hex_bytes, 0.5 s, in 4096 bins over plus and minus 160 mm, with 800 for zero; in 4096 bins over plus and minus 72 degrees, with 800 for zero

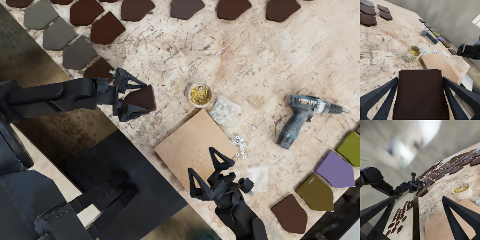R 61 634 -49, -52 -18 84, 61 61 51, 98. L -107 695 134, 90 43 -1, 18 -39 -90, 92. Camera 819, 0 100 10, 100 0 0

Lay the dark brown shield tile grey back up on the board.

7316DAB9489494399C011BF5BB09815EDA456233D6
